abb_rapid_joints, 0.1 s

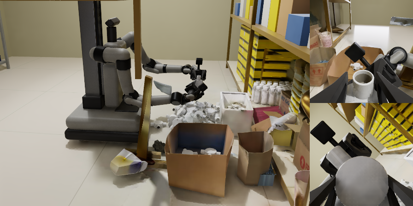R joints 4 -8 10 -104 28 55 -67, 533 -4 353, 35 88 33, 69 0 -72, 63. L joints -24 26 -18 -88 36 5 -72, 536 7 400, 2 -100 2, -100 -2 2, 38. Camera 462 -1811 885, -11 93 -34, 99 11 0
T_ROB_R: MoveAbsJ [3.5,-8.0,9.6,-103.7,28.3,55.2,-67.1], vmax, fine, tool0;
T_ROB_R: g_MoveTo 63.4;
T_ROB_L: MoveAbsJ [-23.9,25.5,-18.2,-88.2,35.5,4.6,-72.2], vmax, fine, tool0;
T_ROB_L: g_MoveTo 38.3;

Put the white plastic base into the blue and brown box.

T_ROB_R: MoveAbsJ [3.1,-8.1,9.8,-103.4,28.5,55.8,-67.1], vmax, fine, tool0;
T_ROB_R: g_MoveTo 22.9;
T_ROB_L: MoveAbsJ [-23.8,26.1,-18.0,-88.5,35.8,4.9,-72.3], vmax, fine, tool0;
T_ROB_L: g_MoveTo 40.3;
